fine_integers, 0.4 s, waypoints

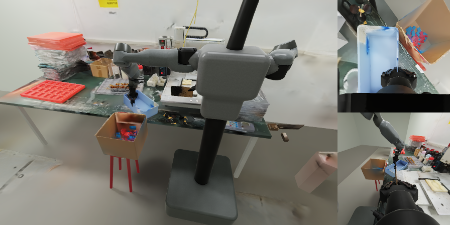R 216 197 253, 4 85 -53, 99 2 11, 7. L 215 664 52, -17 7 -98, -76 62 18, 7. Camera -810 156 828, 78 15 -61, 19 -98 0
21638,19700,25281,-15588,-16999,-9826,701,21470,66397,5167,12997,-27141,-2069,724

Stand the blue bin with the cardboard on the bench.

21641,19678,25255,-15584,-16998,-9829,0,21515,66897,6407,13108,-27047,-2097,0
